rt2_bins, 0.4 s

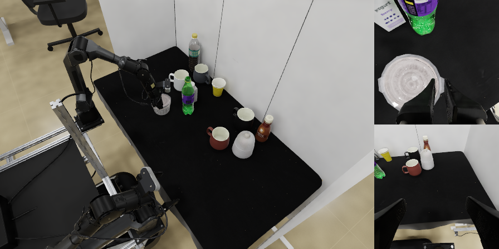R 96 -311 248, 86 -1 -51, -2 -100 -3, 101. L 306 132 102, 19 -23 -95, -48 -87 12, 14. Camera -10 -604 1016, 32 50 -81, 84 -55 -1

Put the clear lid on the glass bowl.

0 128 128 128 128 128 128 0 129 130 125 132 130 129 255
